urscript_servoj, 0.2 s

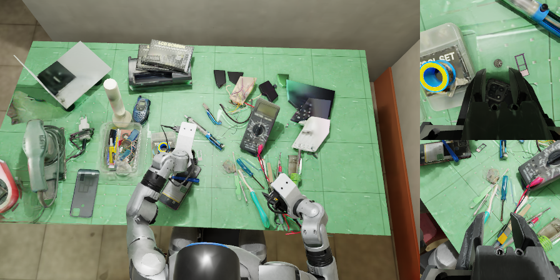R joints 7 -41 -11 -38 14 57 56, 233 -166 128, 50 55 -67, 74 -68 0, 35. L joints -51 26 -35 29 -82 62 43, 368 90 38, 43 -6 -90, -14 -99 0, 31. Camera 66 11 1091, 31 0 -95, 2 -100 1
servoj([0.1195, -0.7183, -0.1962, -0.6643, 0.2400, 0.9870, 0.9795]) # right
rq_move(149) # right
servoj([-0.8980, 0.4617, -0.6107, 0.5071, -1.4240, 1.0809, 0.7464]) # left
rq_move(162) # left

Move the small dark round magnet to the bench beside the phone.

rq_move(146) # right
servoj([-0.9061, 0.4463, -0.6325, 0.5461, -1.3896, 1.0550, 0.7056]) # left
rq_move(164) # left
